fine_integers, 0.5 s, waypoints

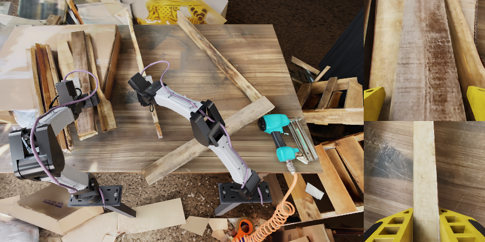R 432 99 101, 57 15 -81, 26 -97 0, 22. L 415 401 135, 74 20 -64, 26 -97 1, 94. Camera -162 -50 903, 50 0 -87, -2 -100 -1
43171,9892,10107,-28891,-3813,-9360,2210,41487,40113,13500,-27307,-3681,-12746,9380

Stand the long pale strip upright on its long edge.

42877,9796,8362,-28881,-3847,-9568,0,41482,40097,13487,-27314,-3669,-12743,9414
